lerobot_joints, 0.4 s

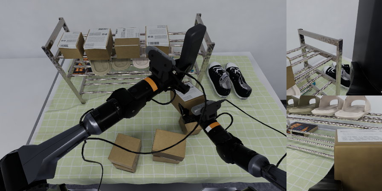R joints 22 71 -22 -2 -35 2, 335 -162 223, 91 38 -19, 38 -92 0, 77. L joints -52 94 -86 -2 -2 3, 345 -107 416, 64 -77 -4, -77 -64 0, 24. Camera -5 7 749, 58 3 -82, 0 -100 -3
{"right_j1.pos": 21.5, "right_j2.pos": 71.5, "right_j3.pos": -22.2, "right_j4.pos": -1.7, "right_j5.pos": -35.4, "right_j6.pos": 2.0, "right_grip.pos": 77, "left_j1.pos": -51.7, "left_j2.pos": 93.6, "left_j3.pos": -86.2, "left_j4.pos": -2.1, "left_j5.pos": -2.1, "left_j6.pos": 2.6, "left_grip.pos": 24}

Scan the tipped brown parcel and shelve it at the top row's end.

{"right_j1.pos": 22.6, "right_j2.pos": 75.5, "right_j3.pos": -19.7, "right_j4.pos": -0.9, "right_j5.pos": -52.6, "right_j6.pos": 0.9, "right_grip.pos": 59, "left_j1.pos": -53.5, "left_j2.pos": 96.5, "left_j3.pos": -89.7, "left_j4.pos": -1.3, "left_j5.pos": -2.8, "left_j6.pos": 1.7, "left_grip.pos": 0}
